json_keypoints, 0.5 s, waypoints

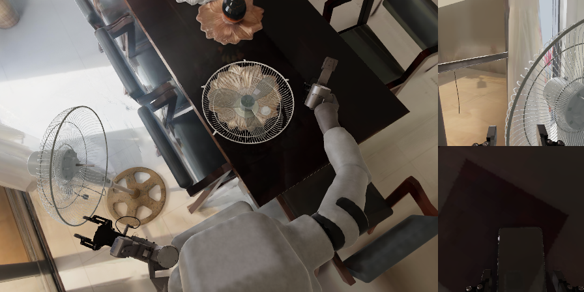R 453 -683 32, 39 -51 -76, -80 -60 -1, 69. L 310 330 287, 74 66 14, 66 -75 0, 45. Camera 90 2 1136, 28 -15 -95, -48 -88 0
{"right": {"points": [405.7, -621.3, 123.7, 488.2, -656.5, 32.5, 416.8, -709.5, 31.6]}, "left": {"points": [220.8, 251.4, 271.1, 331.3, 305.9, 287.3, 288.4, 354.4, 287.4]}}

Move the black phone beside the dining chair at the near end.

{"right": {"points": [405.7, -621.0, 107.4, 486.8, -657.2, 15.9, 417.7, -708.4, 15.4]}, "left": {"points": [220.8, 251.3, 271.1, 331.5, 305.7, 287.1, 288.2, 354.5, 287.2]}}
